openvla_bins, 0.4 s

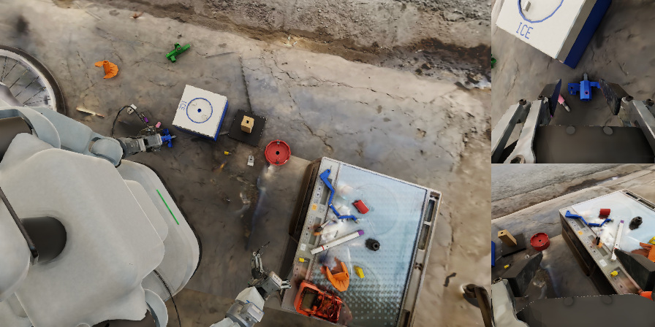R 114 283 852, 56 -54 63, 74 67 -7, 101. L -352 -118 1160, 38 -29 88, 22 95 21, 57. Camera 1253, 0 -11 -99

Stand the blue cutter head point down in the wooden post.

128 128 128 128 128 128 255 112 136 145 130 119 132 140
